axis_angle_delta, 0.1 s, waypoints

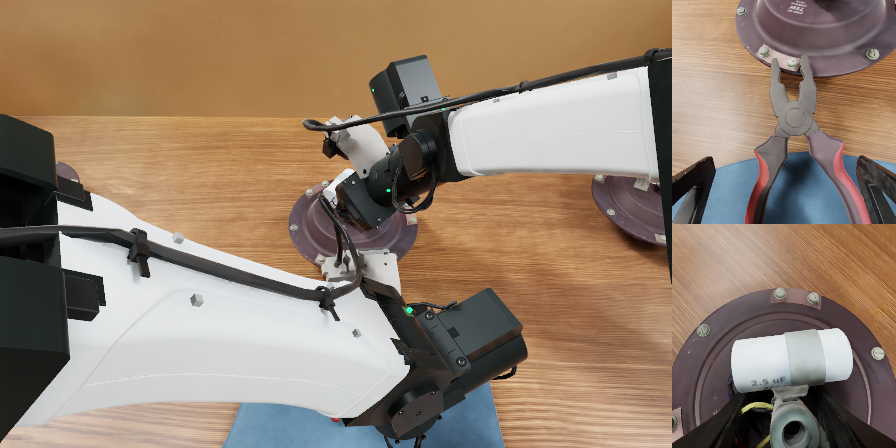R 442 -6 87, 43 43 -79, 74 -67 3, 39. L 266 -6 70, 72 20 -67, 19 -98 -9, 89. Camera 1 -1 531, 67 3 -74, 3 -100 -1

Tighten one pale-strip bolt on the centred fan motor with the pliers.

right position: -0.3 0.0 0.0; rotation: 0.23 0.27 0.93 0.6; gripper: 3.1
left position: 0.1 -0.7 -0.5; rotation: -0.71 0.25 0.66 6.7; gripper: 9.3
